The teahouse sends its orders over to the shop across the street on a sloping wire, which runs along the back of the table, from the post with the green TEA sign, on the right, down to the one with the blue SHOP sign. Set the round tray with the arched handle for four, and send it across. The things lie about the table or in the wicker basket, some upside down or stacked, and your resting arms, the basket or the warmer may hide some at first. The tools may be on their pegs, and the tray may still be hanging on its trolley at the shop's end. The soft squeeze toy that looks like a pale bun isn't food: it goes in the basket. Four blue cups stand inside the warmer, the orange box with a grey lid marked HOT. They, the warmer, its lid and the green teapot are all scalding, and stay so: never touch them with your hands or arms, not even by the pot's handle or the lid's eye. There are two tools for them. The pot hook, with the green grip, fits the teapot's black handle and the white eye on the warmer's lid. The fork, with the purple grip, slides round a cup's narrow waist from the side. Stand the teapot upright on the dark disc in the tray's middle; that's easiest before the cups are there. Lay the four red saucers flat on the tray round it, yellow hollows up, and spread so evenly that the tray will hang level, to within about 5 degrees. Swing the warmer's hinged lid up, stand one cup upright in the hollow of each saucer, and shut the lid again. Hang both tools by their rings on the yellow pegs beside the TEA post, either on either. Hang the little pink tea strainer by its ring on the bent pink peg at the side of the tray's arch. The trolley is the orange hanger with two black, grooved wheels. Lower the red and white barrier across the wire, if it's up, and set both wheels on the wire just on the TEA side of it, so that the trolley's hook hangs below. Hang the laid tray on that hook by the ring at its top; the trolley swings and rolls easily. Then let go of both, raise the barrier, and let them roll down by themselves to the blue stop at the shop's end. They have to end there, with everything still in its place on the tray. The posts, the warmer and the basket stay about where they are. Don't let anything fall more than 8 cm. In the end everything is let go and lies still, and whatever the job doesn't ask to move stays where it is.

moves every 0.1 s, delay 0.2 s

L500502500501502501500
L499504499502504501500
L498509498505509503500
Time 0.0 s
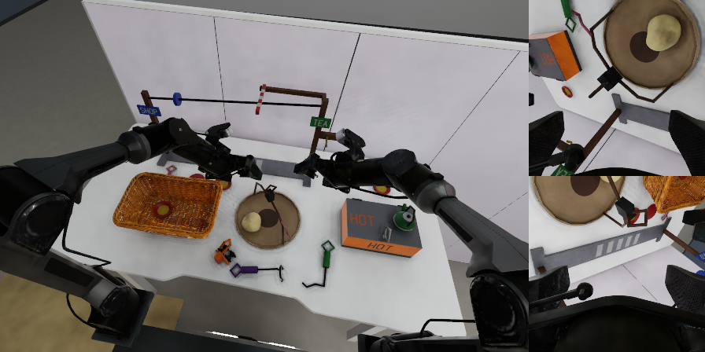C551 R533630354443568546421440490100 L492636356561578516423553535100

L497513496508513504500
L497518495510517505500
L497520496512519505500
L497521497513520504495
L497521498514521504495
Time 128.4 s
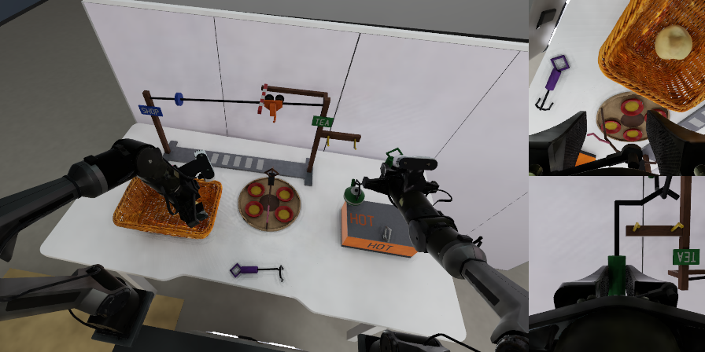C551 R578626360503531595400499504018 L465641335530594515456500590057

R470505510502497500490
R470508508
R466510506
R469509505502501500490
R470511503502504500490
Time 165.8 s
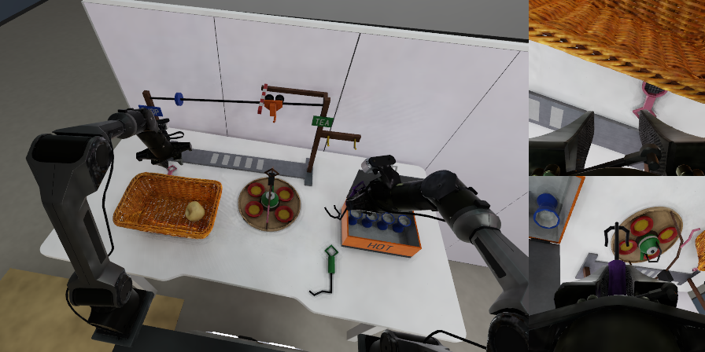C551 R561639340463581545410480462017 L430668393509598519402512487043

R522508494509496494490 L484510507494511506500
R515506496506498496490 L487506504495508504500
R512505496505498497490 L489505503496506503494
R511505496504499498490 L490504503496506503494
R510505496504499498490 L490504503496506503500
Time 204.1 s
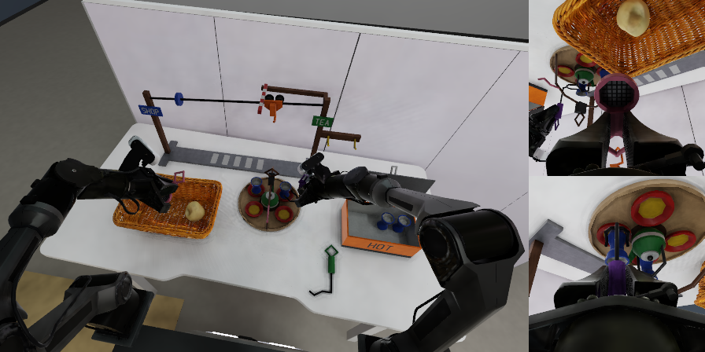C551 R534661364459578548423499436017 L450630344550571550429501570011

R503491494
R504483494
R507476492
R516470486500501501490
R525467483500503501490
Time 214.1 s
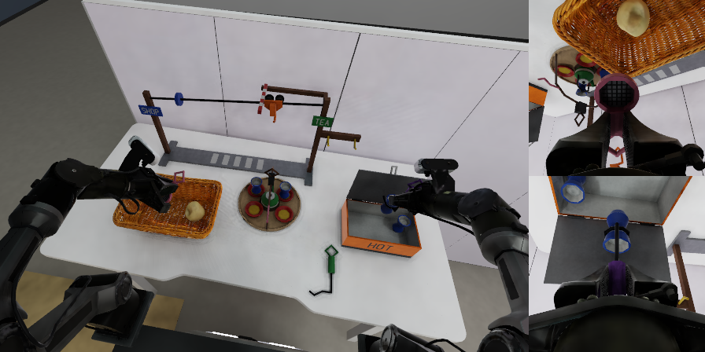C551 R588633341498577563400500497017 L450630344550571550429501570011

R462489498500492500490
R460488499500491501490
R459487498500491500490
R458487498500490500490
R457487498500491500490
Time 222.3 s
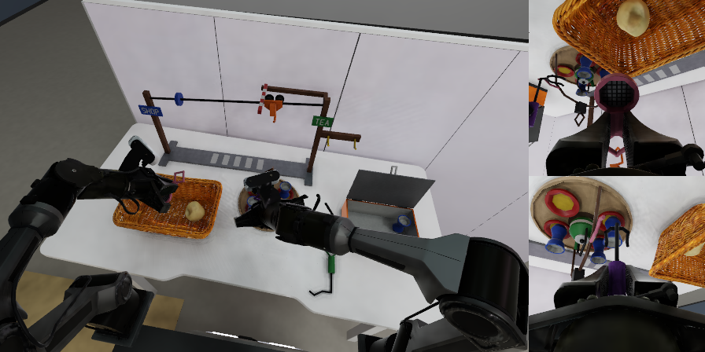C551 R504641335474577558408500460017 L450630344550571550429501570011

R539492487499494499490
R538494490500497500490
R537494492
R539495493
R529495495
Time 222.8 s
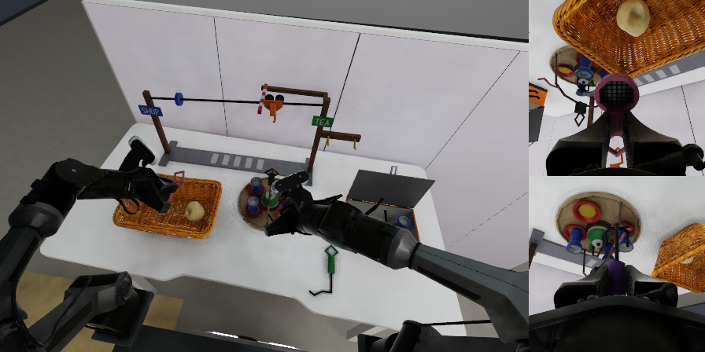C551 R522639331473579555411501455017 L450630344550571550429501570011

R528496495501501502490
R532495495501503502490
R538495494501504502490
R529495495501503502490
R529497495501504501490
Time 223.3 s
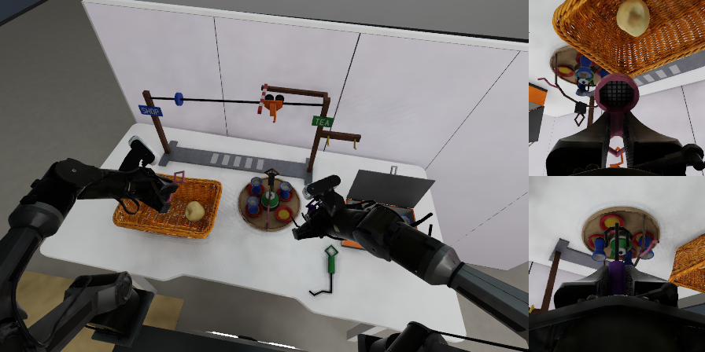C551 R536638329475579556409500458017 L450630344550571550429501570011

R534498495501506501490
R540499494501508501490
R530498495500505501490
R529499496500506501490
R533500497501508501490
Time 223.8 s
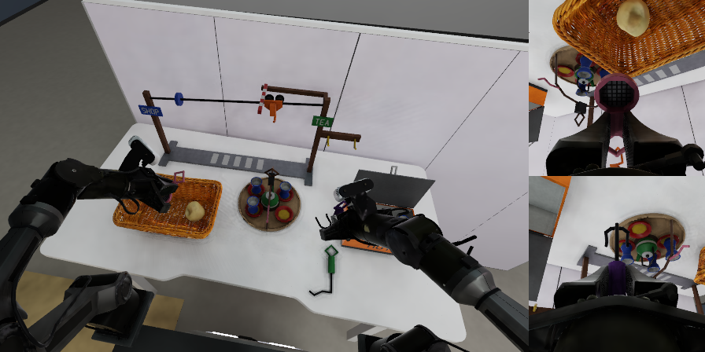C551 R550638328480578559405500467017 L450630344550571550429501570011

R539502496501511501490
R528501497501508501490
R527502498501508501490
R532502500501509500490
R538504500501511500490
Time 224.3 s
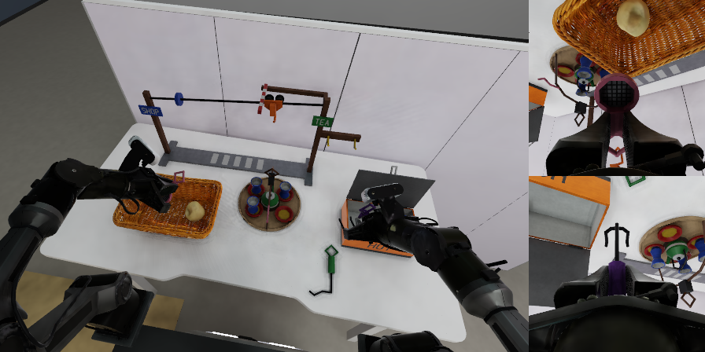C551 R564640327488578561402500480017 L450630344550571550429501570011

R525501500501507501490
R525502501501507501490
R531503502501509501490
R538506502501511501490
R525504502501507501490
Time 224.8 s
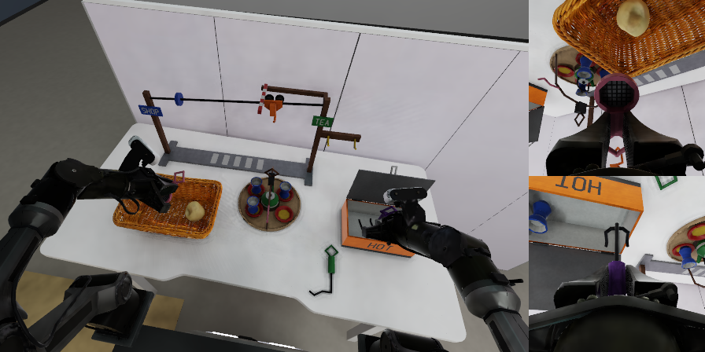C551 R580642327498578563400501497017 L450630344550571550429501570011

R526505503501506500490
R532506503501507500490
R538505503501508500490
R528503504502506500490
R524501505502504500490
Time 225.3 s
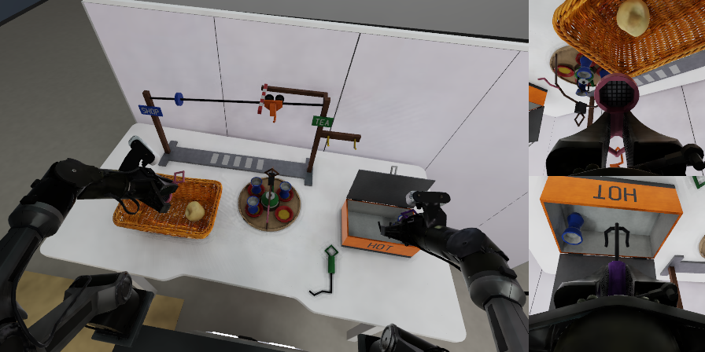C551 R594646327505579561400500508017 L450630344550571550429501570011

R522499506502503500490
R522498505502503500490
R518498505503503500490
R514498505502502500490
R511498505
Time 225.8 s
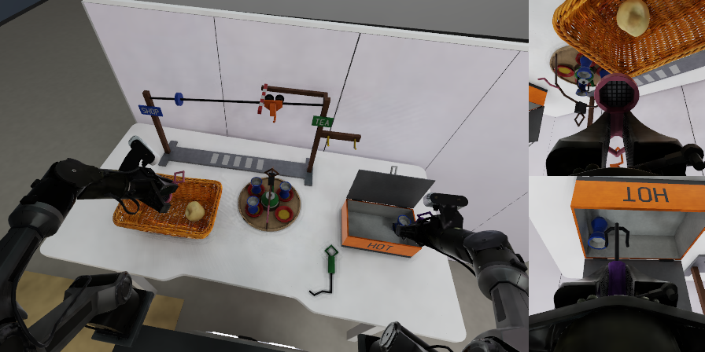C551 R601647327508579561401500513017 L450630344550571550429501570011

R510497505
R510496505502501500490
R509497504
R509497504502501500490
R506497504
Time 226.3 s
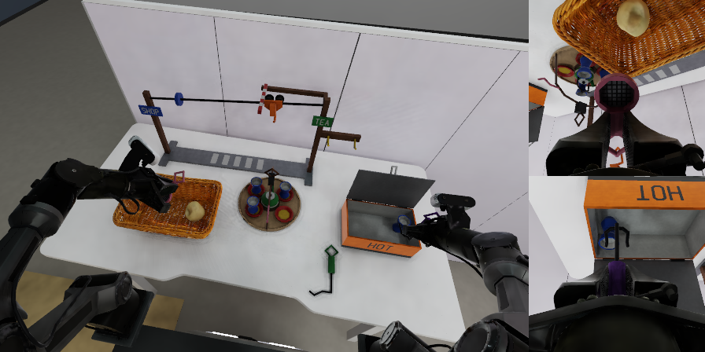C551 R606648327509579561401500515017 L450630344550571550429501570011

R504496505
R502496505
R501495504
R501496504
R501496504
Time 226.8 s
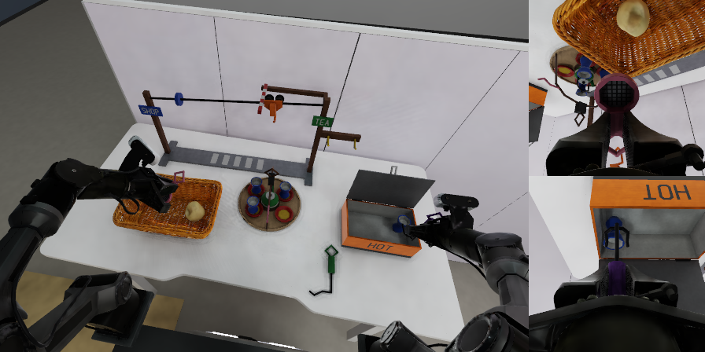C551 R607648328509579561401500515017 L450630344550571550429501570011

R501496503
R500498502
hold
hold
hold
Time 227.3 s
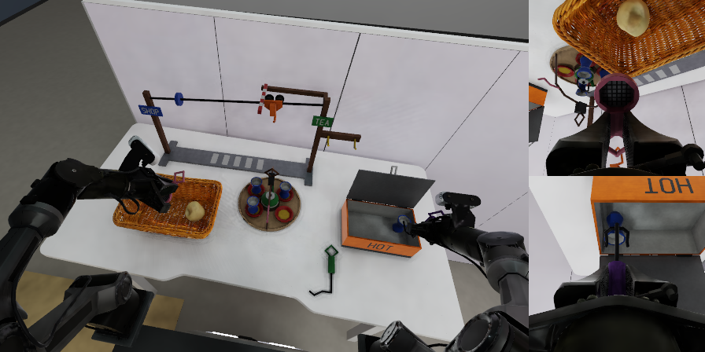C551 R607647329510578562401500516017 L450630344550571550429501570011

R499508500
R499515500
R500528500
R500538499
R501535500
R502528502
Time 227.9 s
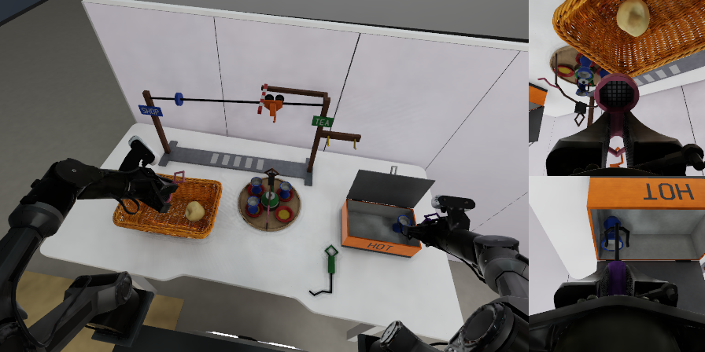C551 R607654329508578563401499514017 L450630344550571550429501570011

R502515505
R501507506
R499504504
R499502502
hold
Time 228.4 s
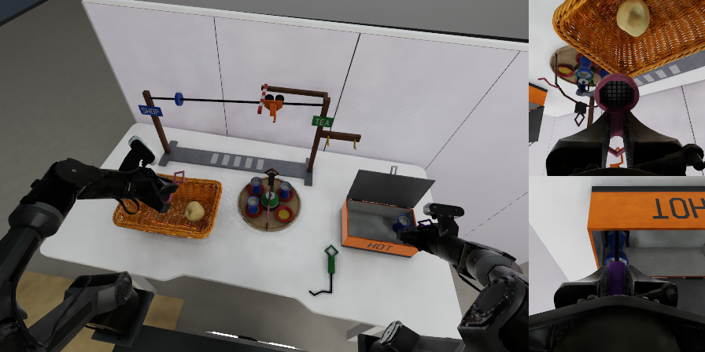C551 R608661331510578562401500516017 L450630344550571550429501570011

hold
hold
hold
R500500502
R500500504
R501500509
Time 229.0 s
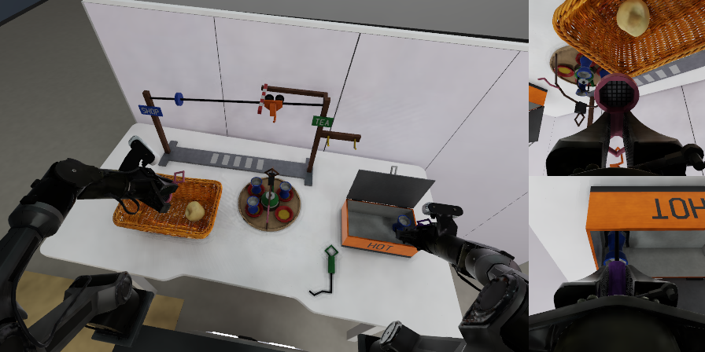C551 R608661331510578562401500516017 L450630344550571550429501570011

R502500513
R503499516
R504499517
R503499517
R503500517
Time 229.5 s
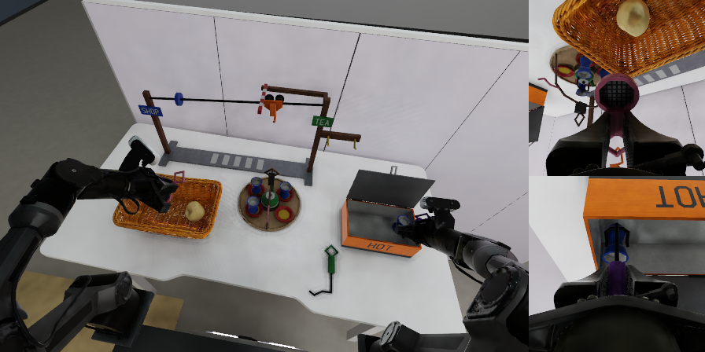C551 R609661336510577562401501516017 L450630344550571550429501570011

R502500513
R502500510
R501497505
R500494502
R499493500
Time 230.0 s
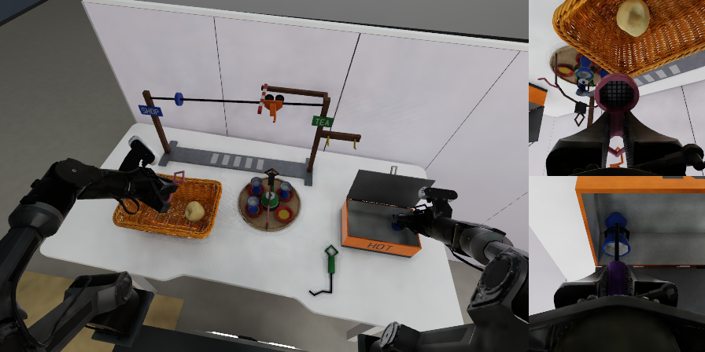C551 R610661342510577563401500516017 L450630344550571550429501570011

R499492499
R499489499502500500490
R499487500
R499481499
R499474497502499501490
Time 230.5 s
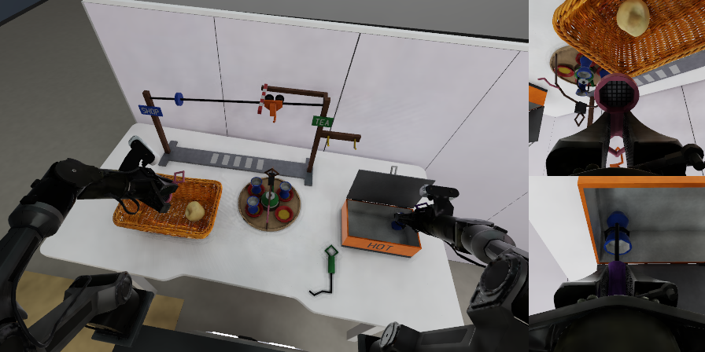C551 R610658342510578562401500516017 L450630344550571550429501570011

R498463496
R497455495502498500490
R490453495501495500490
R484455496500492499490
R474463498499488499490
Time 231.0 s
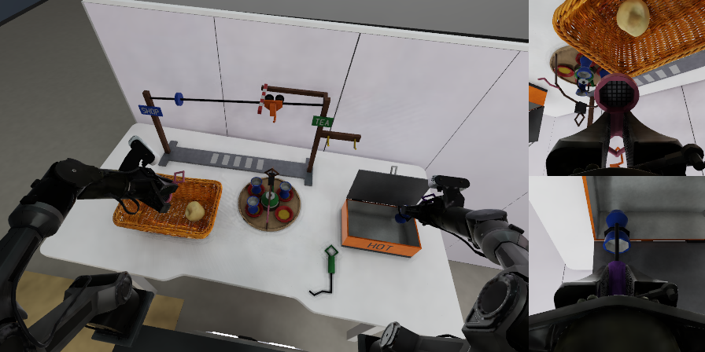C551 R608644342506576564401498511017 L450630344550571550429501570011

R467470500499485499490
R460479503499482500490
R457485504499480499490
R466490503500484499490
R466493503501484498490
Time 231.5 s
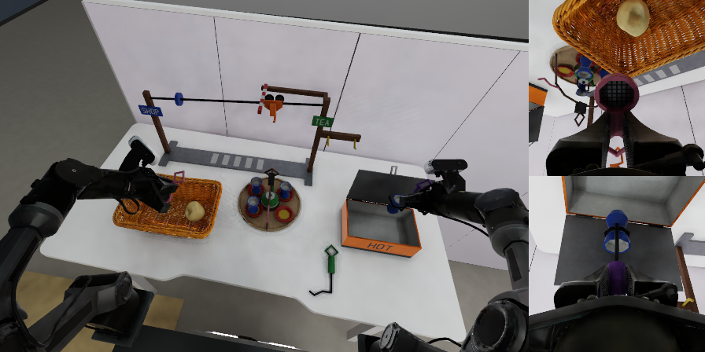C551 R594635343491578563401498489017 L450630344550571550429501570011

R463495504501483498490
R466495504501485499490
R464498504501484500490
R462502505501483500490
R465505505501484500490
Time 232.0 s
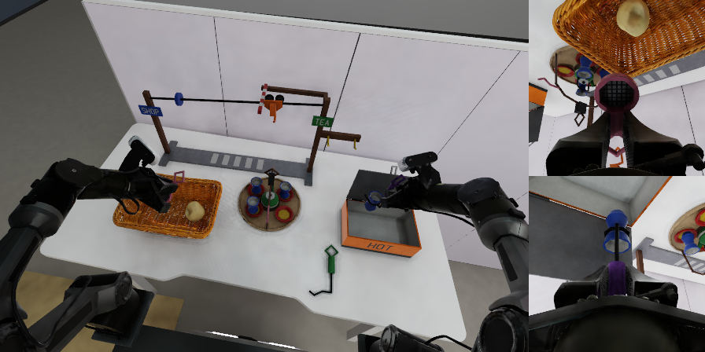C551 R581634345480578560405500469017 L450630344550571550429501570011

R464508505500485501490
R462511506500484501490
R464511506500485500490
R464511507500485500490
R463511508501485500490
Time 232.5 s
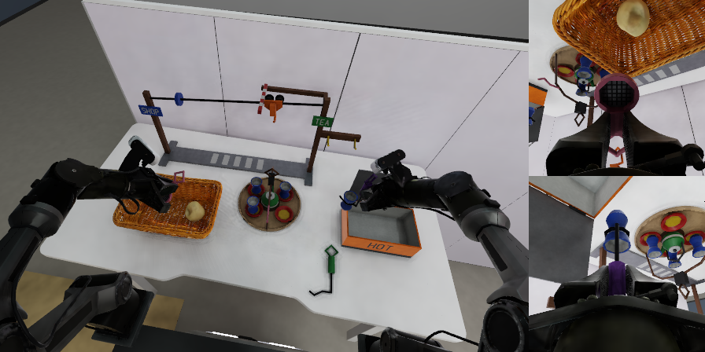C551 R565638347465578553416499446017 L450630344550571550429501570011

R465510508501486500490
R464509508502487500490
R462509509502486500490
R463509509501487500490
R463509509501487500490
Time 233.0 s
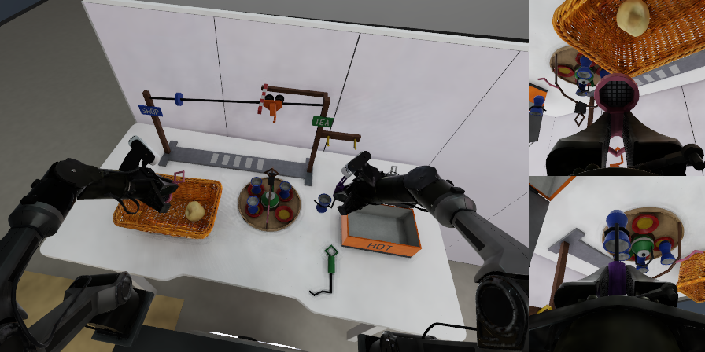C551 R550643349455578544429498429017 L450630344550571550429501570011

R466508508501489500490
R470507507502490500490
R478504506502493500490
R482503505502495500490
R484502505501496500490
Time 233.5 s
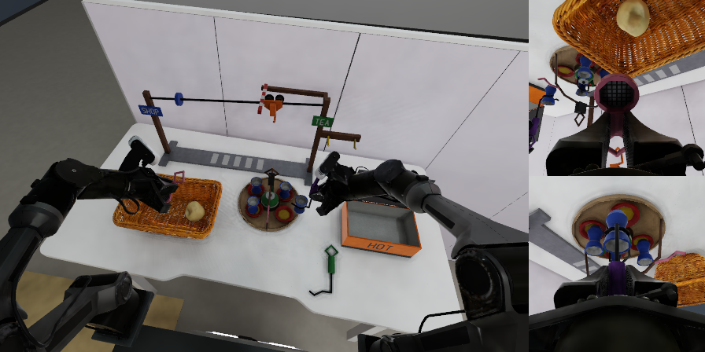C551 R536648352448578535442499418017 L450630344550571550429501570011

R486502504501496501490
R488501503501496501490
R490500503501497500490
R492499502
R492499502501498500490
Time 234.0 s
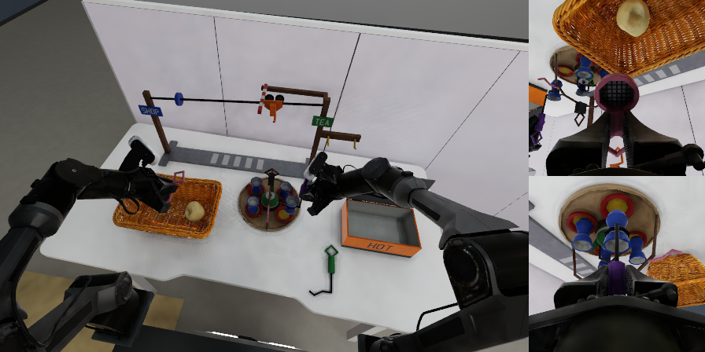C551 R531650353446578533447499415017 L450630344550571550429501570011

R493501502
R493501503501498500490
R495500502
R497498502
R498498501
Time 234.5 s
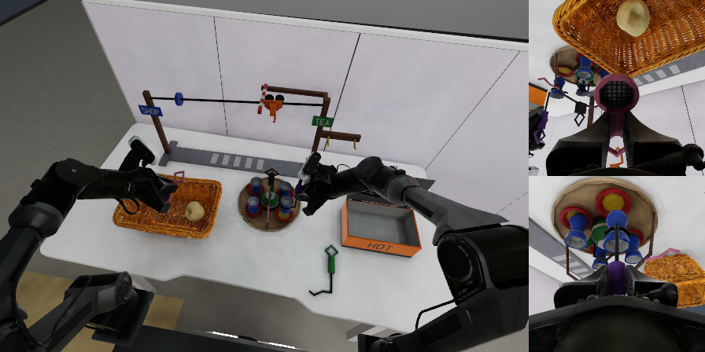C551 R528651353445578531450499413017 L450630344550571550429501570011

R499497502
R499498502
R500498501
R500498501
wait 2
R500504500
R501508500
R501516500
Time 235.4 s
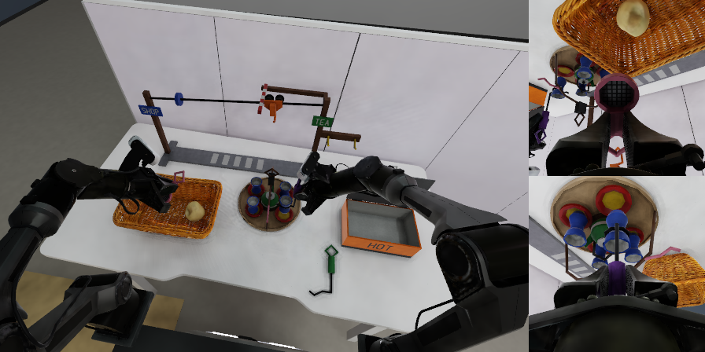C551 R527650354445577532450500413017 L450630344550571550429501570011

R502524498
R502524497
R503519497
R503515498
R502514498
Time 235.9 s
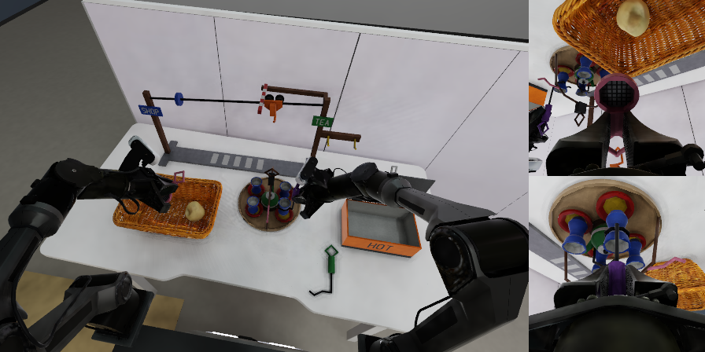C551 R527657354445577532450501413017 L450630344550571550429501570011

R502511497
R502508497
R502506497
R502505496
R502505496
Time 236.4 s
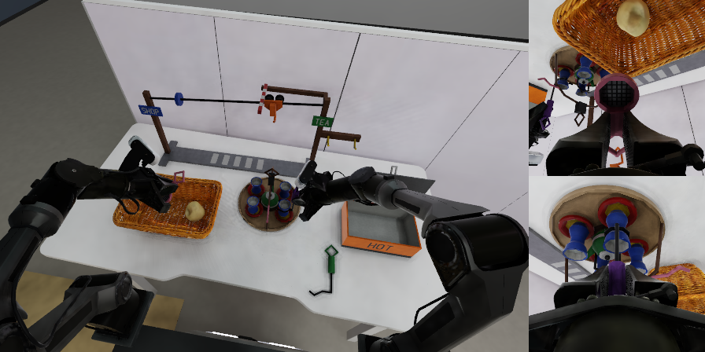C551 R527659355445577533450502413017 L450630344550571550429501570011

R503505496
R507503495
R511502494
R514501491
R516498488
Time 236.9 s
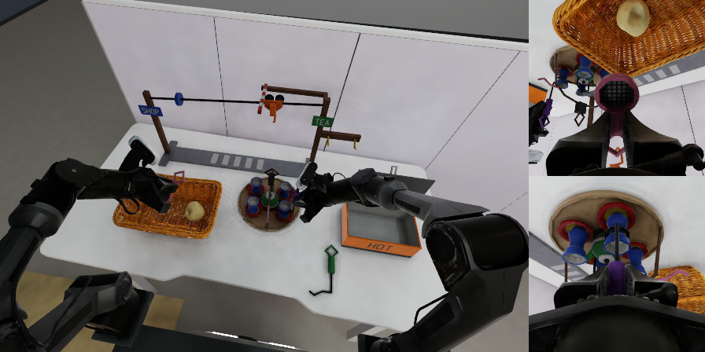C551 R529660354446577533449501414017 L450630344550571550429501570011

R516496487
R516495487
R513496489
R510496491
R505493493
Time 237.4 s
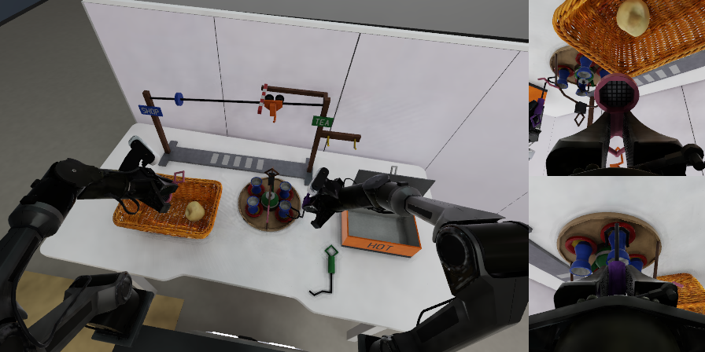C551 R536661350446578533449501414017 L450630344550571550429501570011

R502490494
R501482494499500501490
R502476494499501501490
R503472496499506500490
R504471499500510500490
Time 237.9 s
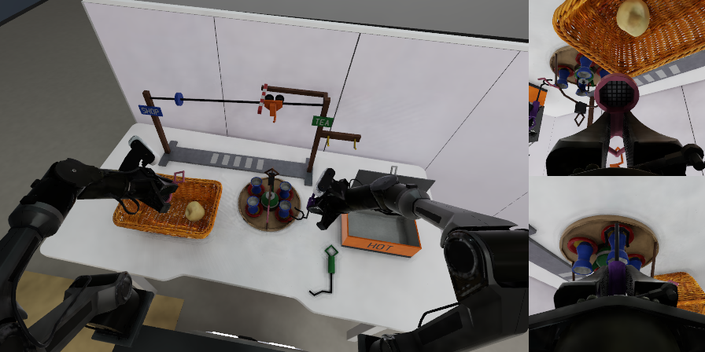C551 R538657348446577533449500414017 L450630344550571550429501570011

R504477503499515500490
R504484507499519499490
R504490511500522499490
R505493513501524499490
R505495512500523499490 L504503499
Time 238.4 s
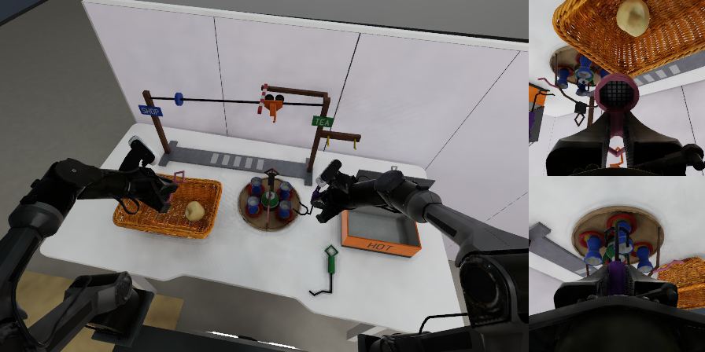C551 R540650349454579541432498427017 L450630344550571550429501570011

R505496512500522500490 L508506498500499499490
R506496515501520500490 L518514495499498496490
R507494518502519500490 L525520493498498494490
R508494522502517500490 L531524492497497493490
R508495526501516500490 L534524492497496492490
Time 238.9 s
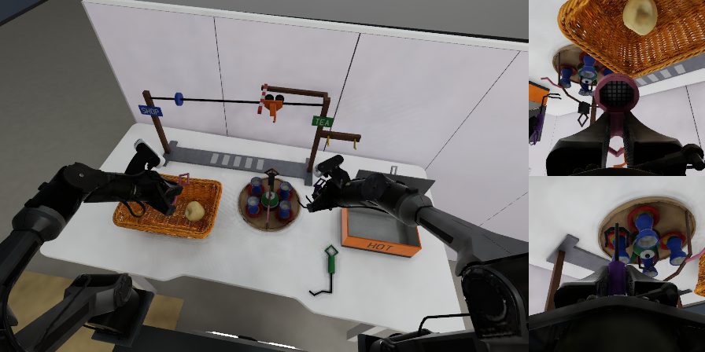C551 R542650354469580551413497451017 L455634342551570549429503570011

R506496523501512500490 L527520494497496493490
R506496525501512500490 L527520494496495493490
R507496527501513499490 L530522493495496494490
R506496524502512499490 L526520494495496495490
R506496525501512499490 L526521495496495496490
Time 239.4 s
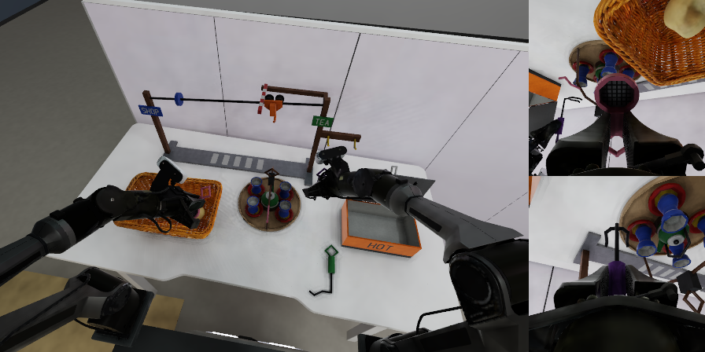C551 R545650363480580556405497470017 L468642339557566548428512569011

R507497526501513499490 L529523494497494497490
R506496523500512500490 L524520494497494498490
R506497521500514500490 L524521495499493499490
R506498520500515499490 L527522493501493500490
R505499518500514499490 L524520495502494500490
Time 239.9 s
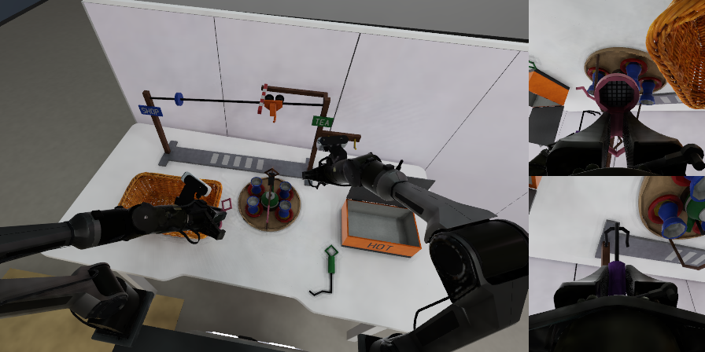C551 R547650373490581558401497488017 L480650336557567548426518565011

R506499516500515499490 L524521496504493501490
R506500515500516499490 L527522495507493501490
R505500513500515499490 L526518496508494501490
R505500512500516499490 L526515498510493499490
R504500511500515499490 L525514499512493498490
